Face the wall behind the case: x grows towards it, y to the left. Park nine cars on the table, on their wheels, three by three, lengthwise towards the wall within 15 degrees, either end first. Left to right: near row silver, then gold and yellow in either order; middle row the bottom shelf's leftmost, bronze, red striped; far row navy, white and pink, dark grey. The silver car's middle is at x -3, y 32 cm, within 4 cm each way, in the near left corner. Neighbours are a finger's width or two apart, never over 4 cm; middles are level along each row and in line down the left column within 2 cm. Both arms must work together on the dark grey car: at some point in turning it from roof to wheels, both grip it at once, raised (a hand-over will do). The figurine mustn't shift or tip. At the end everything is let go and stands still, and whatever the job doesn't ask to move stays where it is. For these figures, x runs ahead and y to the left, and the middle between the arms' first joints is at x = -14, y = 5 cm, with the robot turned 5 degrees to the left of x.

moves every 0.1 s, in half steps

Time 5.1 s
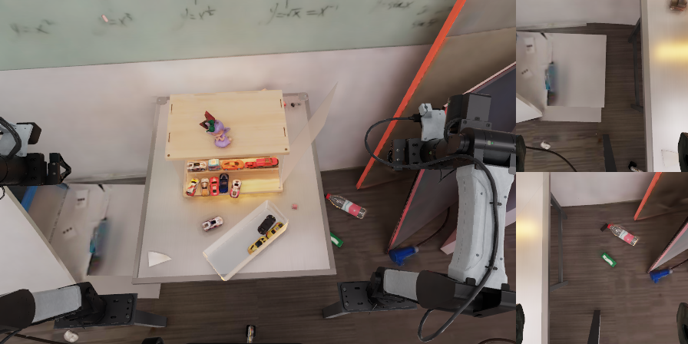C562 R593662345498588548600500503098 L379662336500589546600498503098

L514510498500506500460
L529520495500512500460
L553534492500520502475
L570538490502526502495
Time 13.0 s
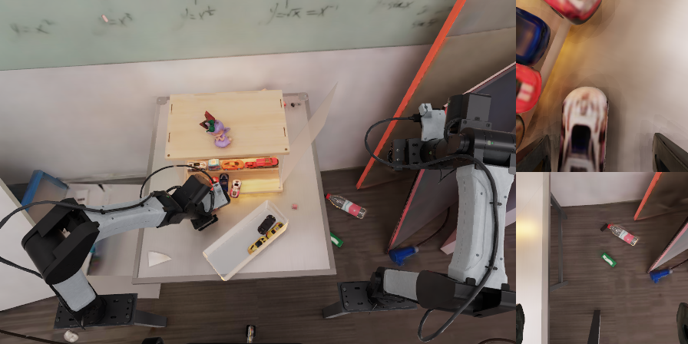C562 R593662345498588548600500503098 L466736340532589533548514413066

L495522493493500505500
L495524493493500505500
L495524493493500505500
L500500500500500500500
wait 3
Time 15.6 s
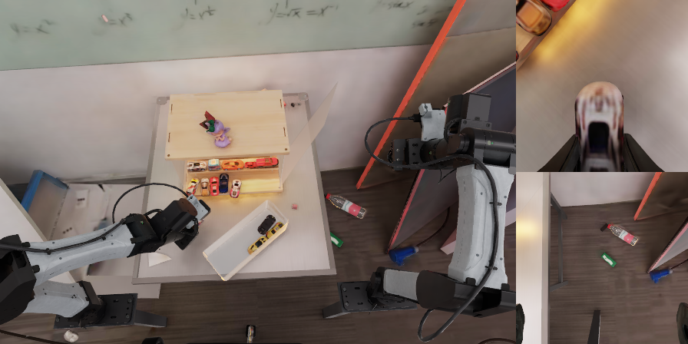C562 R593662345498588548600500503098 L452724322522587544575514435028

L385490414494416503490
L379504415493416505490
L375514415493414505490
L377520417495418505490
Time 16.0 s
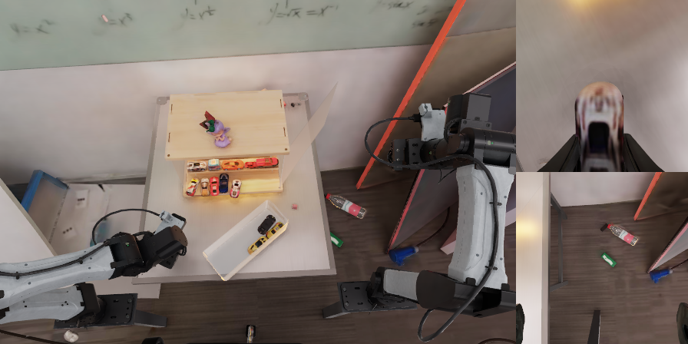C562 R593662345498588548600500503098 L439725310507589545592512462028

L381522420497420506490
L395524433500432504490
L410524447502442504490
L435530468504460504490
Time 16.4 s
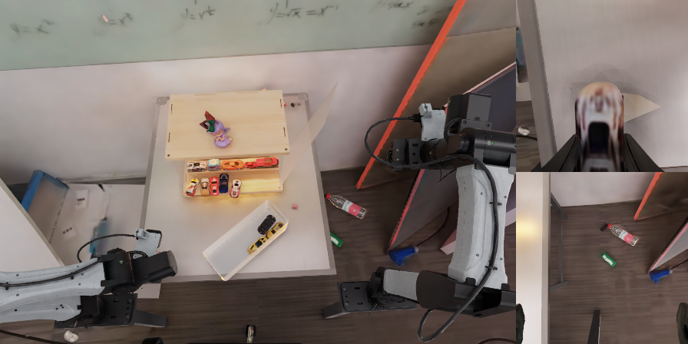C562 R593662345498588548600500503098 L426730298493591541599512492028

L457534485506474503490
L476530497508486503490
L488526503508492503490
L497512506508496501490
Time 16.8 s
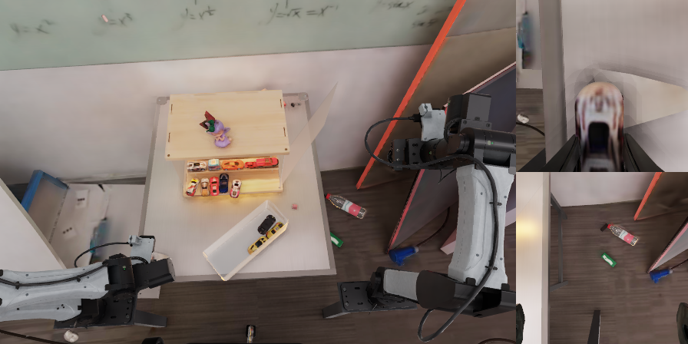C562 R593662345498588548600500503098 L421736296487591539599513503028

L497504508508498501490
L494500503
L490500503504502504490
L490498501503502506490
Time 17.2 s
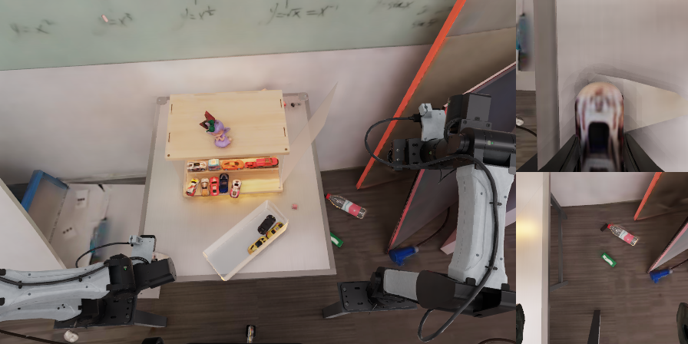C562 R593662345498588548600500503098 L422736296488591541599511504028

L490498501503502506490
L490498501503502506490
L490498501
L490498501
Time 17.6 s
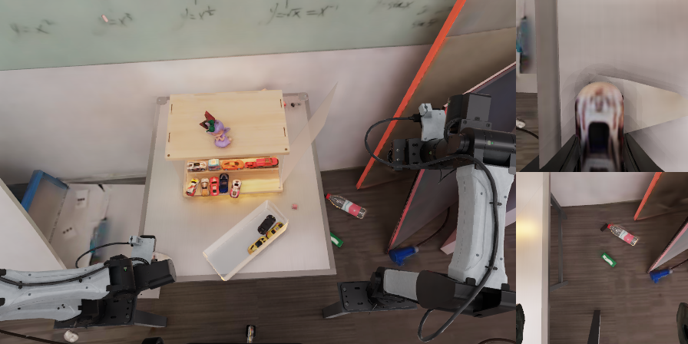C562 R593662345498588548600500503098 L421736296488590542599512503028

L492498499
L494500499
L496500500
hold
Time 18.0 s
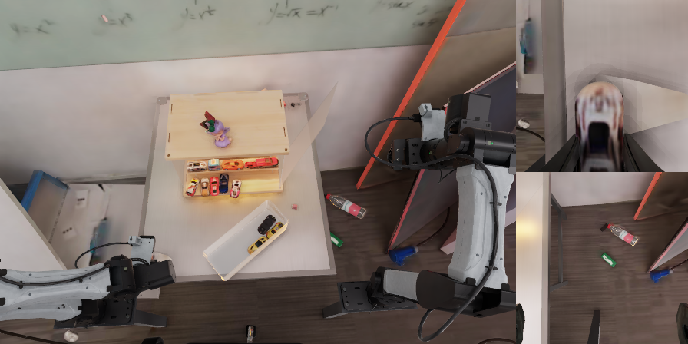C562 R593662345498588548600500503098 L421736296486590542599514503028

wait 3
L500502500
L500506500
L500506500498500498514
L502504500498500498514
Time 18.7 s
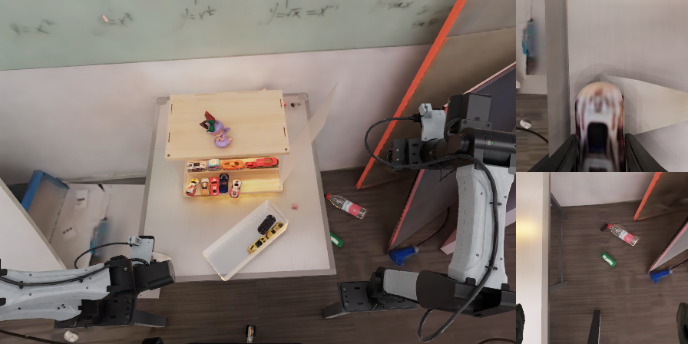C562 R593662345498588548600500503098 L420736296485589542599515503030

L506502499498500498510
L508500499
L514494500499500490500
L518488502502500486500
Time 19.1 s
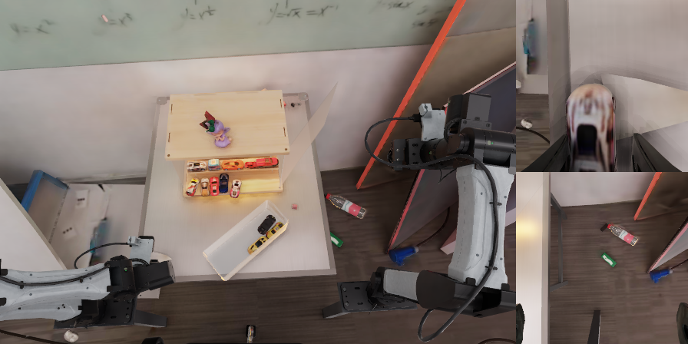C562 R593662345498588548600500503098 L420737296485589542599515503040

L526476503505502476500
L530468503505502470500
L538452506507502459500
L540444505510502453500
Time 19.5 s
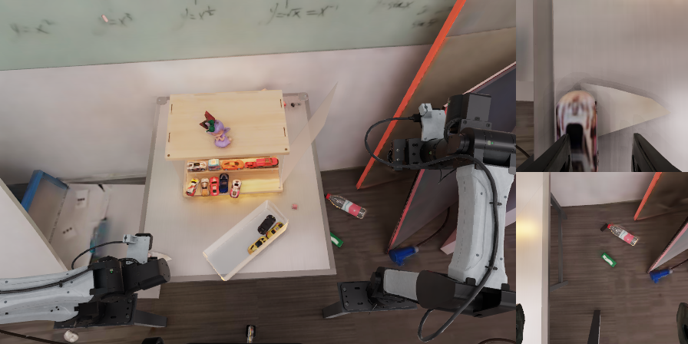C562 R593662345498588548600500503098 L424730298501588547600497503040

L565440530509504455500
L586442556510506463500
L615456588510510481516
L645460607511516489516
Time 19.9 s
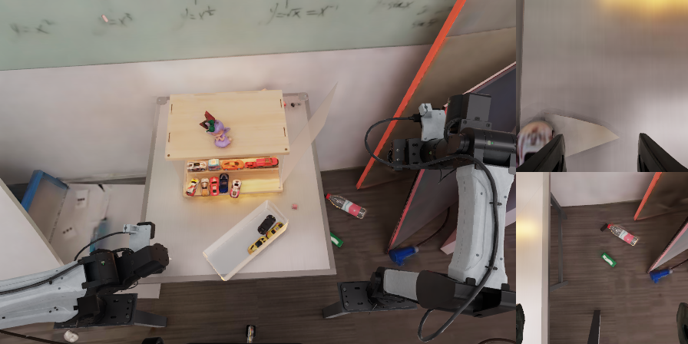C562 R593662345498588548600500503098 L431725304510586551599485505047

L659466621513520491508
L661472625515522492500
L656470629517522490500
L652476630519522494500
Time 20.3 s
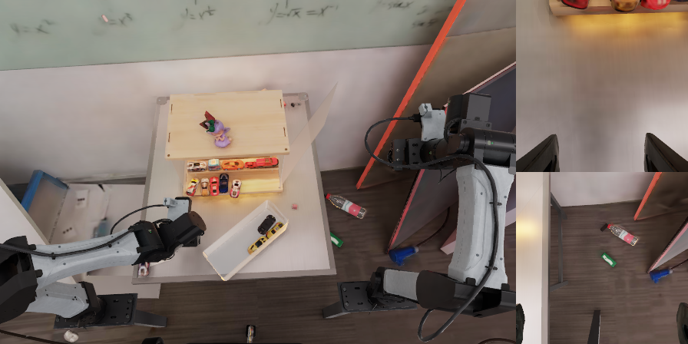C562 R593662345498588548600500503098 L452724322510584553599489499056

L646484630519520496500
L640490629516518498500
L627492620516516498500
L614494610516514500500
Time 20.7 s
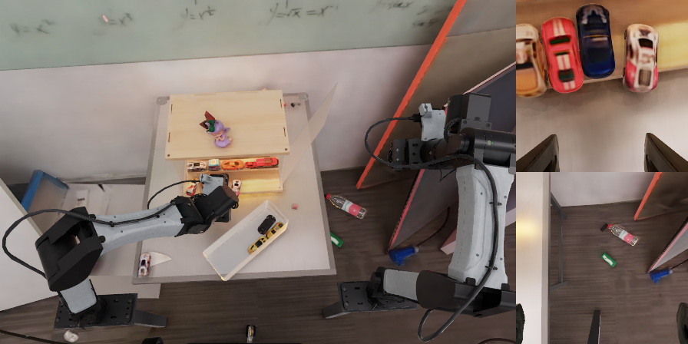C562 R593662345498588548600500503098 L475725343512581557599492490056

L590496589516512500500
L574496575514510502500
L554498559512508501500
L544496551510506501500
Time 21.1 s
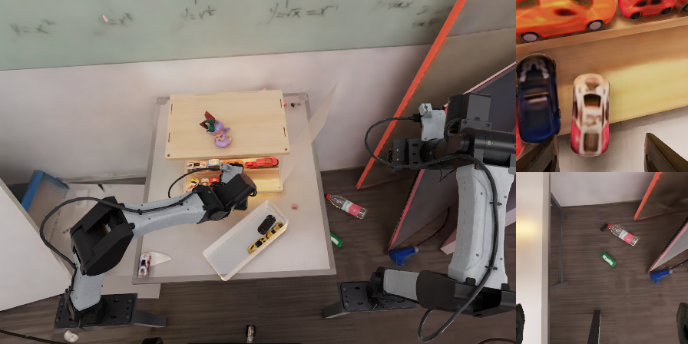C562 R593662345498588548600500503098 L485727352514579560599493486056

L526496535508504501500
L515494526506502499500
L508494517
L508494517
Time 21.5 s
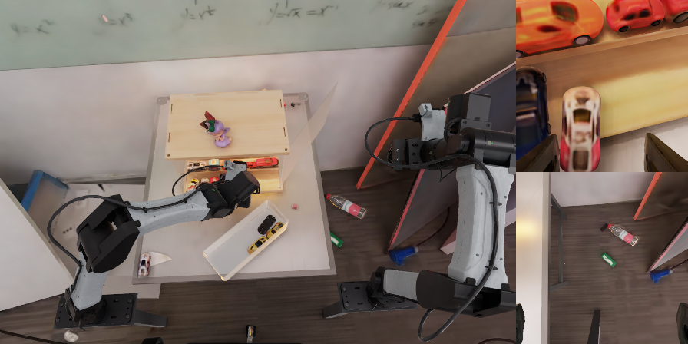C562 R593662345498588548600500503098 L487727355514578561599494484056

L508494517
L508494515
L508494515
L511494511
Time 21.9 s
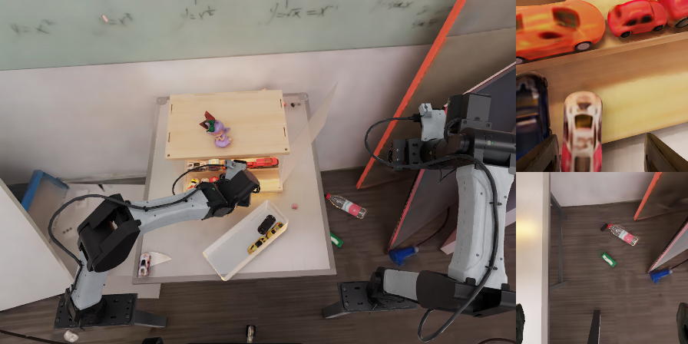C562 R593662345498588548600500503098 L488727356514578561599495484056

L509494507
L507494505
L504496502
hold
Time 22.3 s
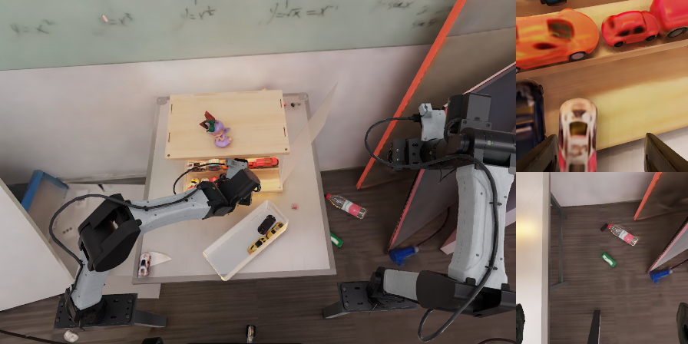C562 R593662345498588548600500503098 L489726357515577562598494484056

hold
hold
hold
L500502498500500500481
L500502498500500502481
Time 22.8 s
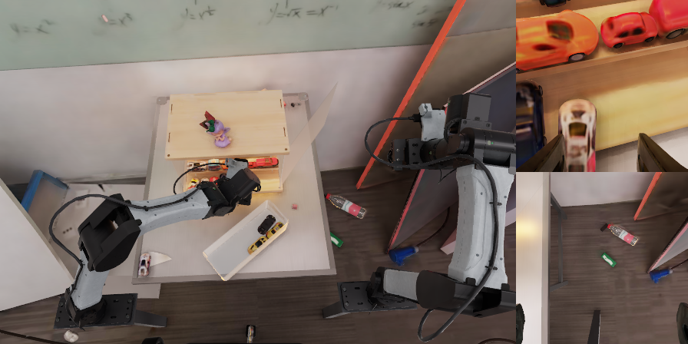C562 R593662345498588548600500503098 L489726357515577562598494484047

L498514498498500504490
L496526498497500506500
L493540493495500507500
L491548493493500509500
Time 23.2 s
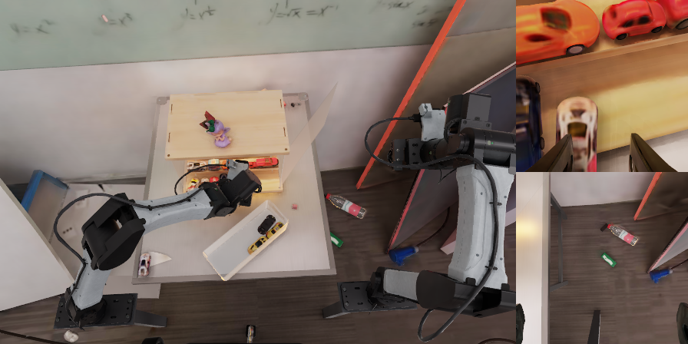C562 R593662345498588548600500503098 L489729357514577562599495484037

L489550491493500511500
L487558486490502513500
L486558482488502513500
L483558476484502512500
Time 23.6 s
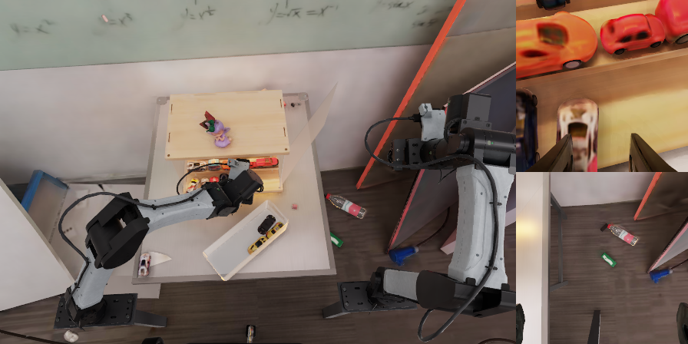C562 R593662345498588548600500503098 L490729359513575565599496485037

L481558472482504512500
L479558469482504512500
L479558469482504512477
L479558469482504512477
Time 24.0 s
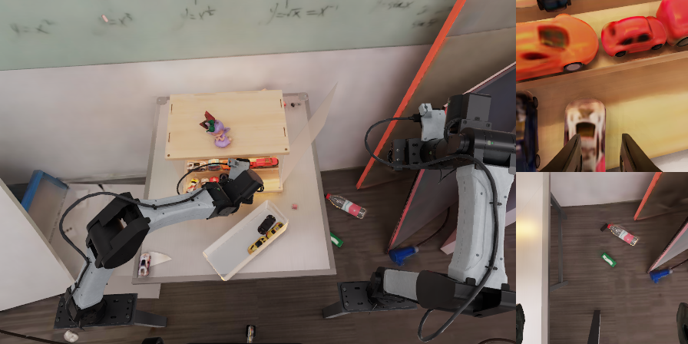C562 R593662345498588548600500503098 L489729360512575565599496486026

L479556471482504512488
L479556469482504512500
L479556469482504512500
L479556469482504512500
L481544472483504510500
L483534472485504508500
L485516474487504505500
L489500477490504501500
L489488477490504499500
L491476477492504497500
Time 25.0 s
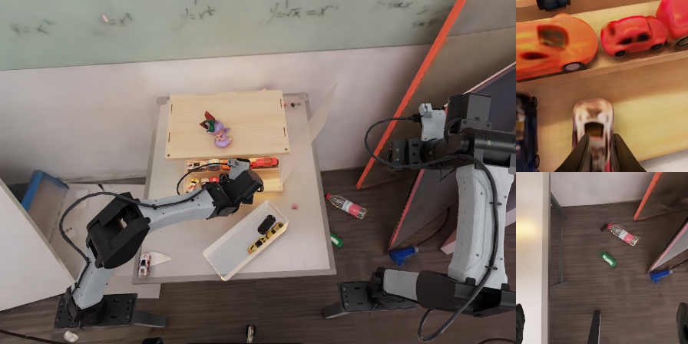C562 R593662345498588548600500503098 L490729359513575565599496485015

L491476477492504497500
L492478481494502497500
L494478483
L494478485
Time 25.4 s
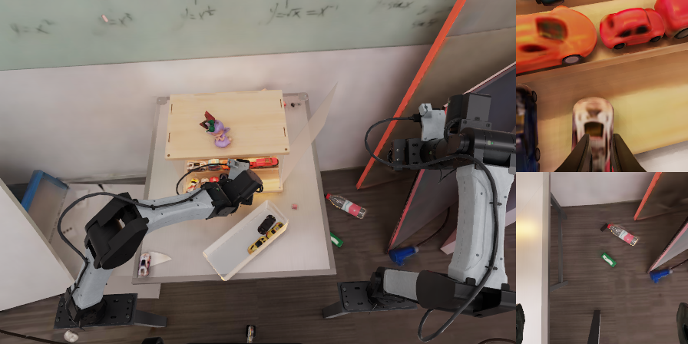C562 R593662345498588548600500503098 L489729359513576564599496485015

L494478485
L494478485
L497478490
L502478496
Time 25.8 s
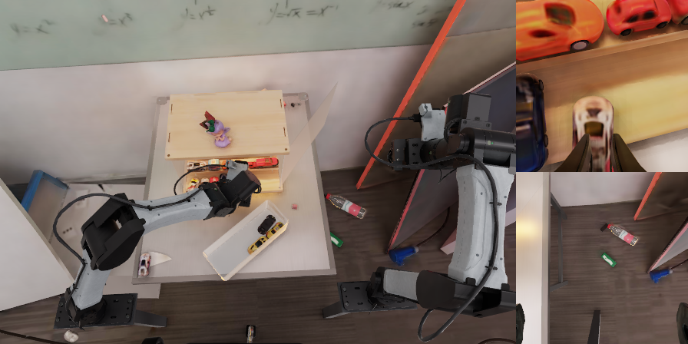C562 R593662345498588548600500503098 L488729356513578561599496484015

L506480501
L506484503
L504490502
L504494502
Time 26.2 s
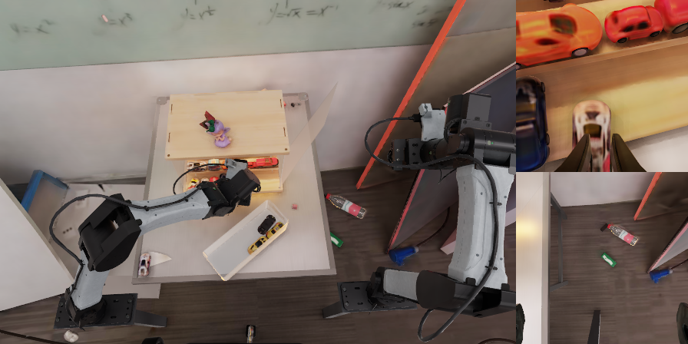C562 R593662345498588548600500503098 L488727356514577562599494484015

L504498502
L504498504
L504498504
L504498504
L502498502
hold
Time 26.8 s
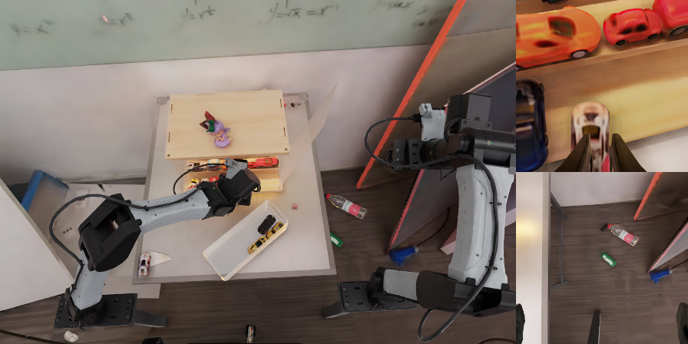C562 R593662345498588548600500503098 L488727357515577562599494484015

hold
hold
hold
L498500500500500502538
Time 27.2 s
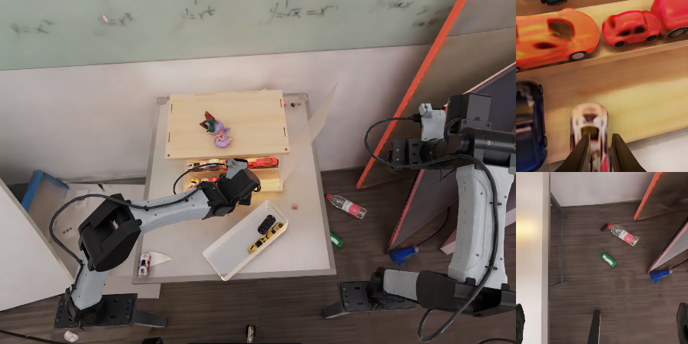C562 R593662345498588548600500503098 L489726357515577562599494484024

L498502500500500502538
L498512500500500504520
L496520500497500506500
L494534497495500507500
L492546497495500509500
L493552495493500511500
L491560495492500513500
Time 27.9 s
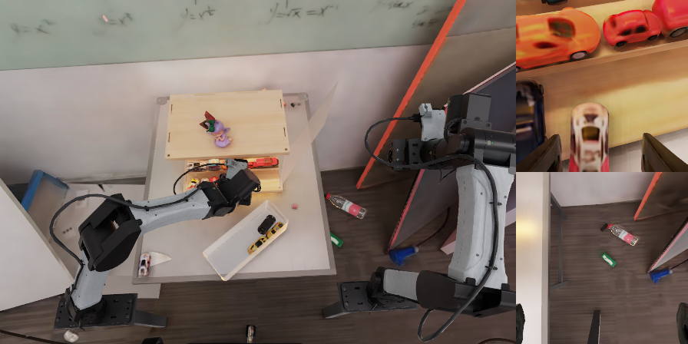C562 R593662345498588548600500503098 L488727357514577562599494484052

L491558495493500511500
L493550495493500511500
L492540497495500509500
L494538497495500507500
L494538497495500509500
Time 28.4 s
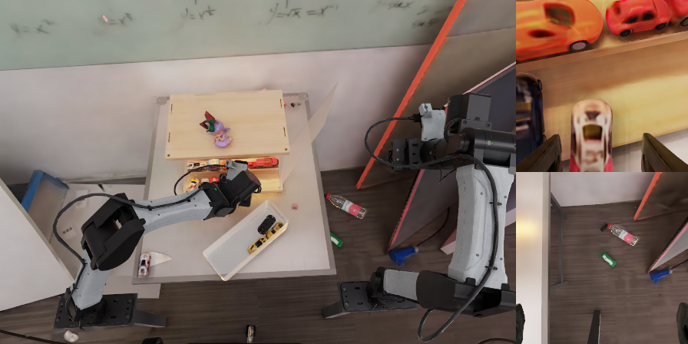C562 R593662345498588548600500503098 L488729357513578561599495484052

L495538495495502509500
L494534497495502507500
L496518500
hold
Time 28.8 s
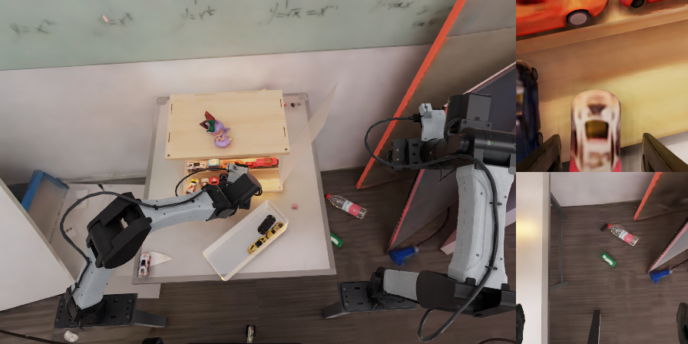C562 R593662345498588548600500503098 L487734356511579560599498485052

hold
L502498498500500500468
L502498498500500500468
L502498500500500500483
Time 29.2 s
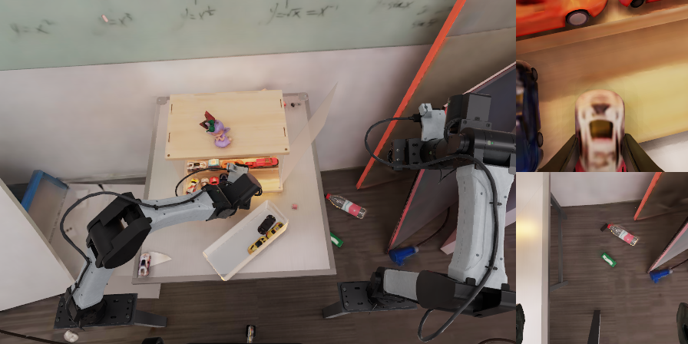C562 R593662345498588548600500503098 L487734356511579560599499484028

L500498500500500500493
L500498500500500500493
L502498500500500500493
L502490500500502498490
L502478500502504496490
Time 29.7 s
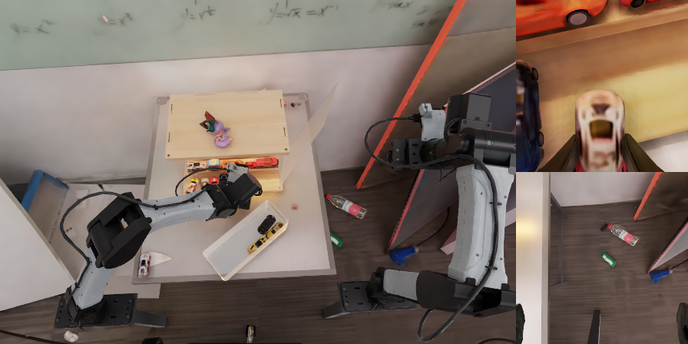C562 R593662345498588548600500503098 L487734356510580560599499484028

L497468492502506498490
L492456481502506498504
L479438453501504494500
L466420432499500490490
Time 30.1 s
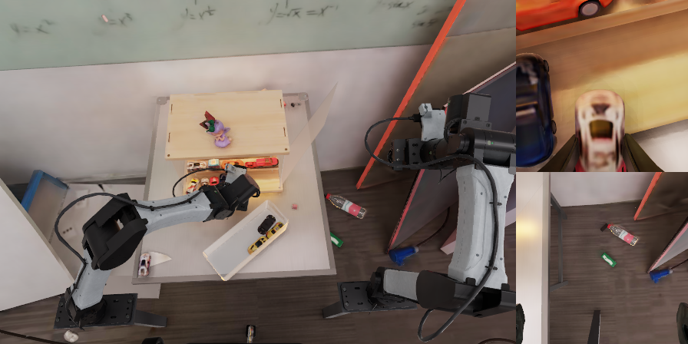C562 R593662345498588548600500503098 L485733354510580559598501483028

L451412418503494492490
L443416417507488495490
L407440437504482498504
L370460457502480502500
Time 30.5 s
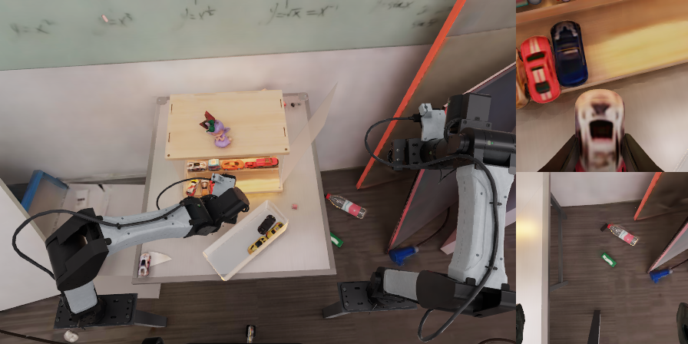C562 R593662345498588548600500503098 L478722341511579560598499483028

L344484476500480502490
L334496491502480500490
L339514497506484497490
L353528501511490493504
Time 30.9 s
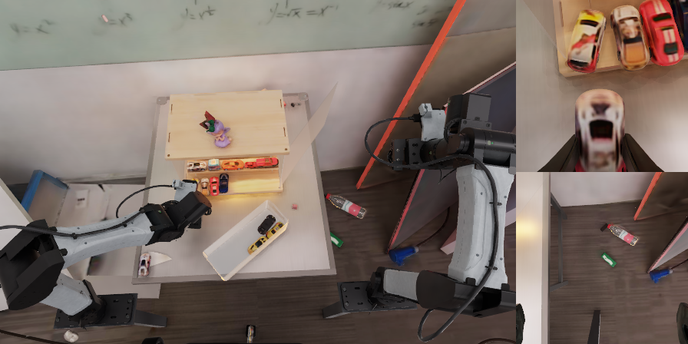C562 R593662345498588548600500503098 L451723337501581558600504494028

L394536514509494489500
L428534530508496487490
L478530536508500483490
L501530528508504485490
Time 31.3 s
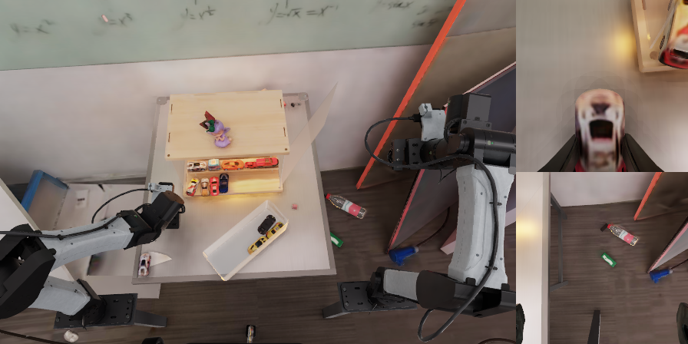C562 R593662345498588548600500503098 L433732339498581559600503500028

L512534516505506489504
L511534507503506490500
L507518507503502490490
L505506505505502491490
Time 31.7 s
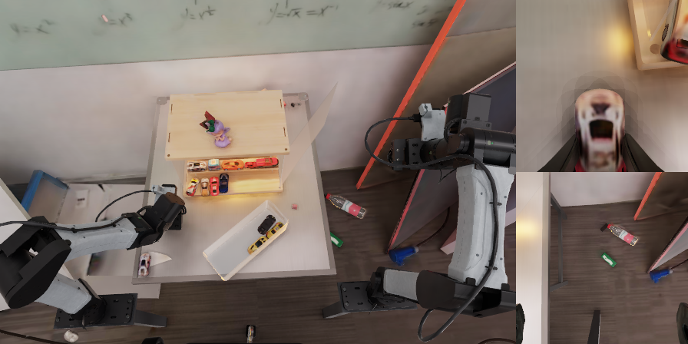C562 R593662345498588548600500503098 L434737340500581559600502498028

L504500504505500493490
L500500500503500494504
hold
L498502498500500496490
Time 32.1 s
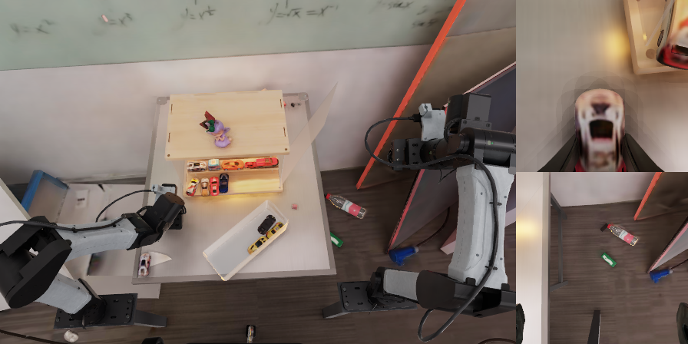C562 R593662345498588548600500503098 L435737340501580560600500498028

hold
hold
L502496502502500496504
L502496502
